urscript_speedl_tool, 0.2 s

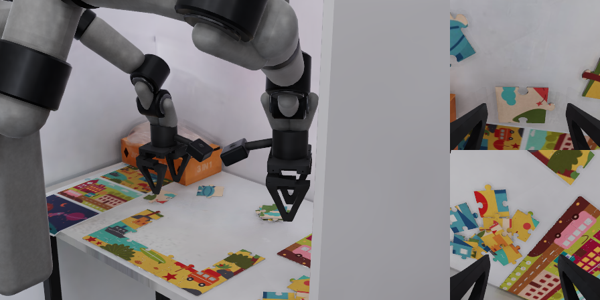R 105 474 1023, 2 100 -1, 15 1 99, 64. L -126 579 1368, 1 100 0, -50 0 -86, 73. Camera 619, 0 35 94, 100 0 0

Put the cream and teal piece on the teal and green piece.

speedl(in_tool([0.000, -0.001, -0.003, 0.00, 0.00, 0.00]), a=5) # right
rq_move(75) # right
speedl(in_tool([0.002, 0.001, 0.007, 0.00, -0.02, 0.01]), a=5) # left
rq_move(49) # left
